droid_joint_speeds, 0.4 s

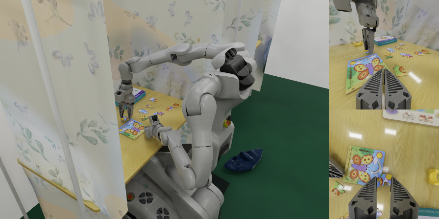R joints 0 -1 -107 -43 26 -29 65, 603 15 37, 2 12 -99, 99 14 3, 52. L joints 112 28 22 -134 -15 36 5, 439 9 20, 75 -44 -49, -51 -86 0, 4. Camera -419 1022 1061, 48 -67 -56, -81 -58 0

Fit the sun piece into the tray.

[-0.09, 0.26, 0.26, -0.25, 0.01, -0.84, -0.23, 0.59, 0.00, 0.00, 0.00, 0.00, 0.00, 0.00, 0.00, 0.96]
